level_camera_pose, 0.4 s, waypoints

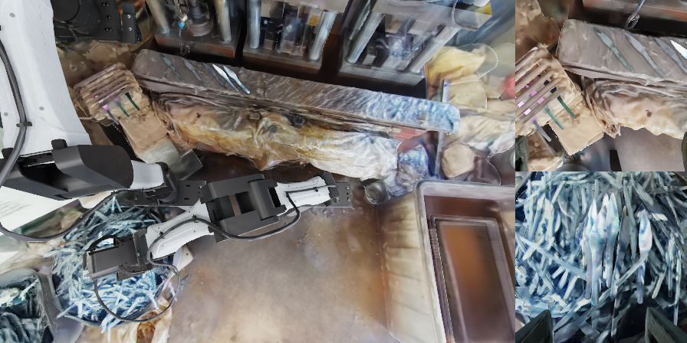R -344 709 -53, -60 79 -14, -24 -1 97, 60. L -282 385 408, -2 87 50, 100 1 1, 98. Camera 1216, 5 96 29, 100 -5 0
R414677237440579486476499597060 L429596352498587550600501501098

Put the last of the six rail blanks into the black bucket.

R427668233440578480467499594060
